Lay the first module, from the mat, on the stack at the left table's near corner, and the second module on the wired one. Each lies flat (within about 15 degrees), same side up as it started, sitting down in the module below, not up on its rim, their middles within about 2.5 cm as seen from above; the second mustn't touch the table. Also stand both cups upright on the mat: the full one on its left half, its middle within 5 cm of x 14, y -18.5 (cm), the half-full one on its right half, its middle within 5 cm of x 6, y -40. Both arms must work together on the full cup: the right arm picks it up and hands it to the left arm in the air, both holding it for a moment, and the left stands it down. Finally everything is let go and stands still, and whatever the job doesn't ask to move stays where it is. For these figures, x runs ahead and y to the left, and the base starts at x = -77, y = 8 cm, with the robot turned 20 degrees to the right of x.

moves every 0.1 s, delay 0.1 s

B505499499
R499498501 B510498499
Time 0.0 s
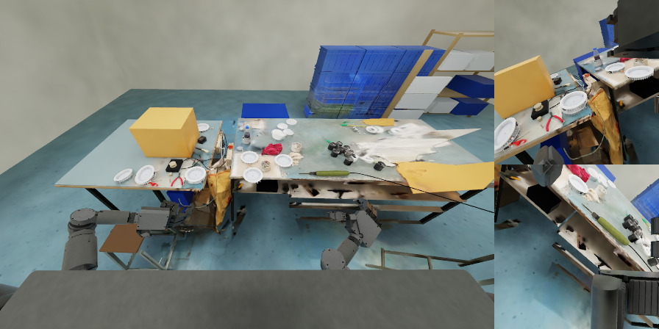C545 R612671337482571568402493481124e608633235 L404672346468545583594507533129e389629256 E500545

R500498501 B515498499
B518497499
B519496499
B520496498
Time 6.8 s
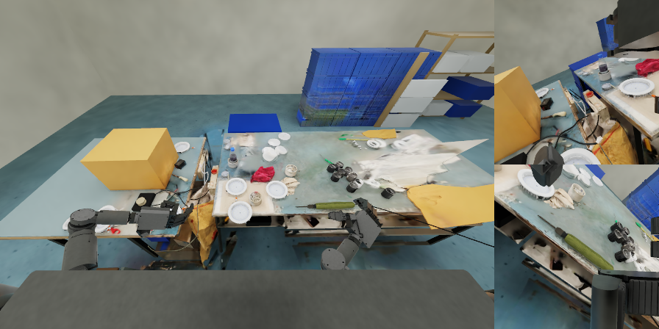C545 R613671337482571568402493481124e608633234 L404672346468545583594507533129e389629256 E500545

B519496498
B519496498
B519496498
B519496498
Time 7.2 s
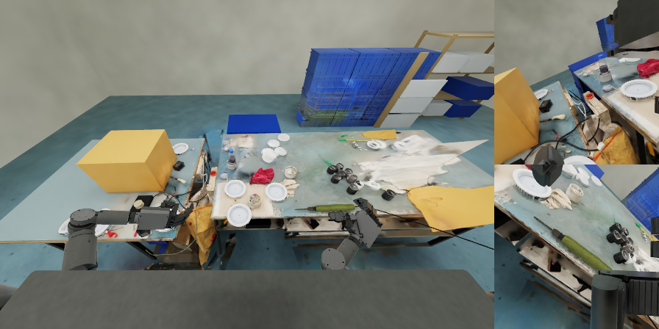C545 R613671337482571568402493481124e608633234 L404672346468545583594507533129e389629256 E500545

B520495498
B520495498
B520495498
B520496498
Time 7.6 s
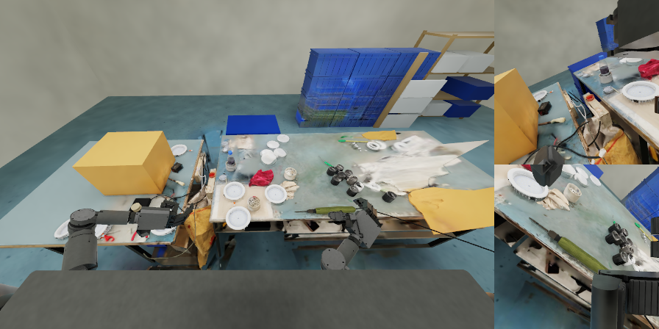C545 R613671337482571568402493481124e608633234 L404672346468545583594507533129e389629256 E500545

B520496498
B519496498
B519496499
B519496499
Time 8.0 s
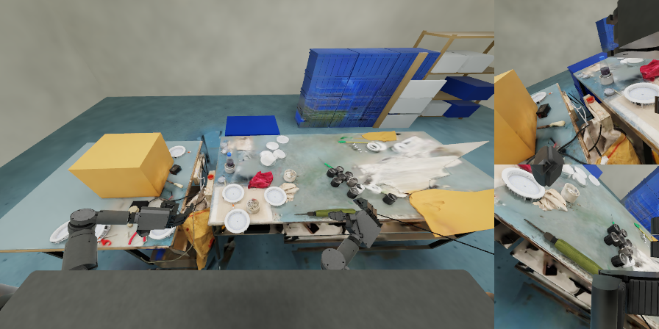C545 R613671337482571568402493481124e608633234 L404672346468545583594507533129e389629256 E500545

B520496498
B520495498
B520495498
B520495498
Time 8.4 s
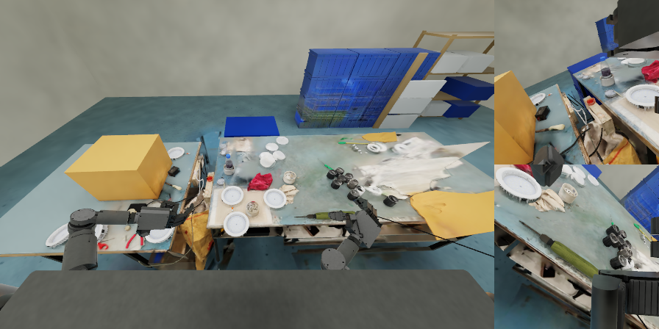C545 R613671337482571568402493481124e608633234 L404672346468545583594507533129e389629256 E500545

B520496498
B519496498
B519496498
B519496498
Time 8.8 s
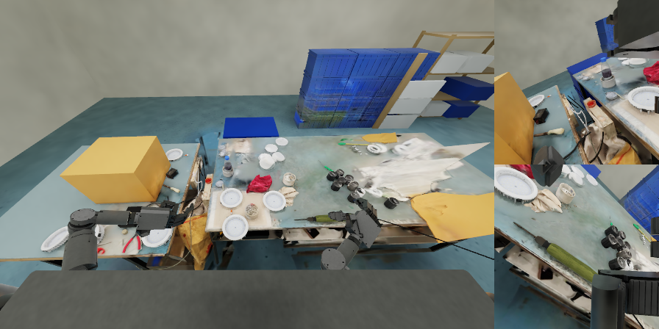C545 R613671337482571568402493481124e608633234 L404672346468545583594507533129e389629256 E500545

B520496498
B520495498
B520495498
B520495498
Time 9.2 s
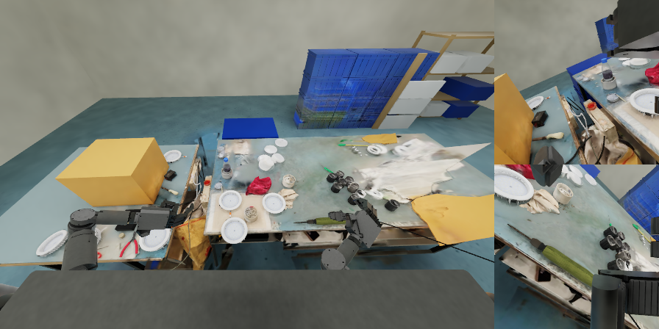C545 R613671337482571568402493481124e608633234 L404672346468545583594507533129e389629256 E500545

B520496498
B520496498
B520496498
B520496498
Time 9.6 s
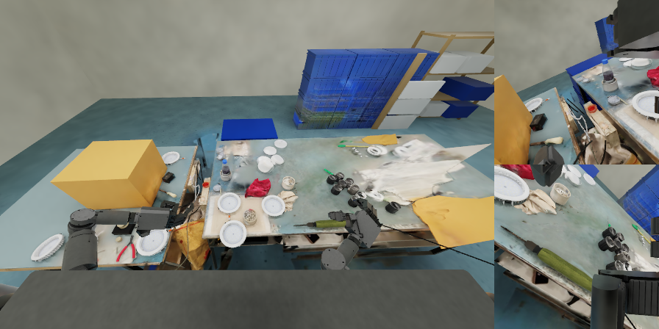C545 R613671337482571568402493481124e608633234 L404672346468545583594507533129e389629256 E500545

B519496498
B519496499
B519496499
B520495498
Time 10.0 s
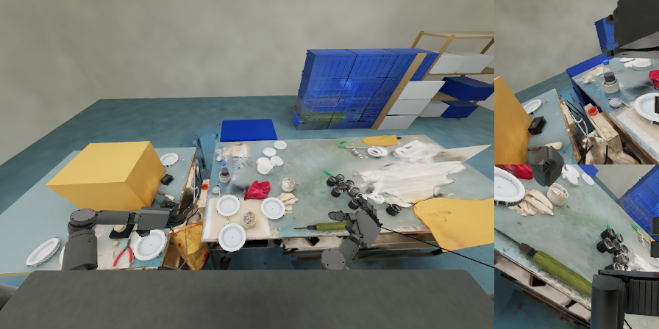C545 R613671337482571568402493481124e608633234 L404672346468545583594507533129e389629256 E500545

B520495498
B520495498
B520496498
B519496498
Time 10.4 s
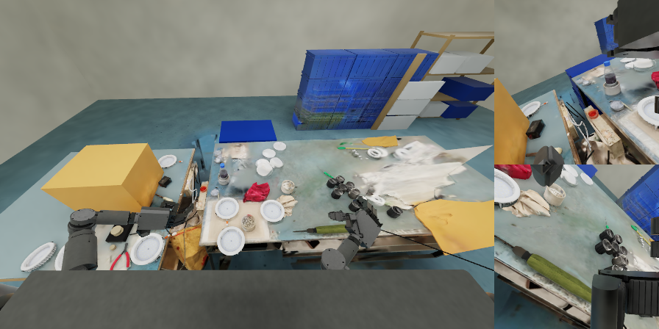C545 R613671337482571568402493481124e608633234 L404672346468545583594507533129e389629256 E500545

B519496498
B519496498
B520496498
B520496498
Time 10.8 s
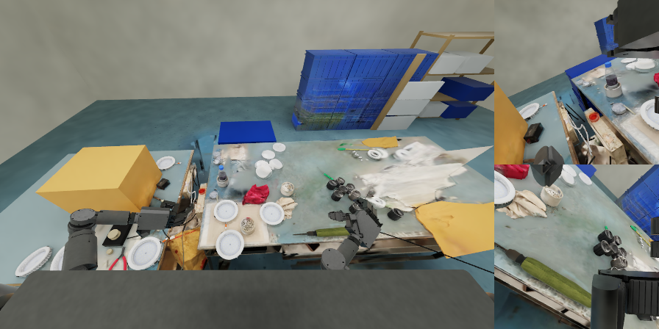C545 R613671337482571568402493481124e608633234 L404672346468545583594507533129e389629256 E500545

B520495498
B520495498
B520495498
B520496498
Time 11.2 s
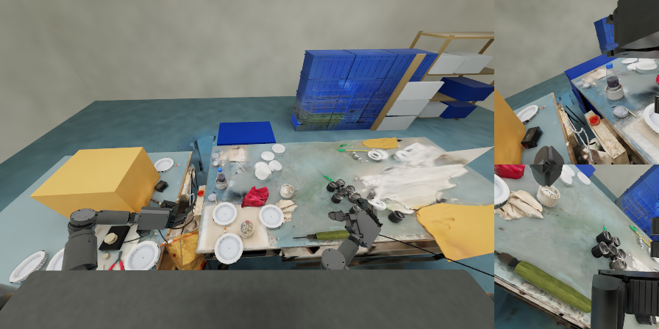C545 R613671337482571568402493481124e608633234 L404672346468545583594507533129e389629256 E500545

B520496498
B519496498
B519496498
B519496498
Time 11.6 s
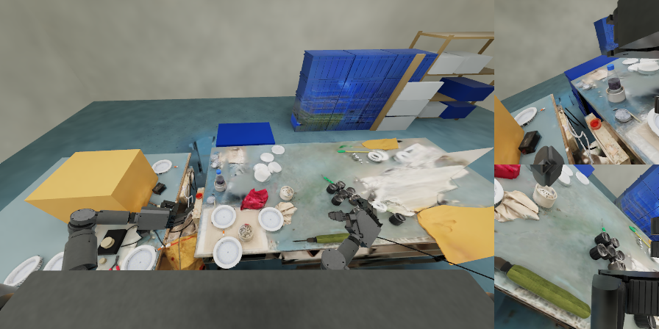C545 R613671337482571568402493481124e608633234 L404672346468545583594507533129e389629256 E500545

B520496498
B520496499
B520495498
B515496499
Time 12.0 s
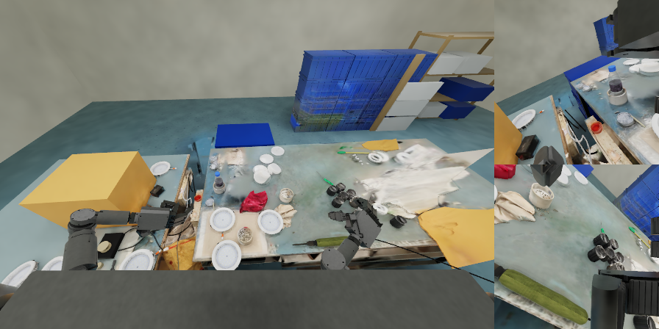C545 R613671337482571568402493481124e608633234 L404672346468545583594507533129e389629256 E500545

B510497499
B505498499
hold
hold
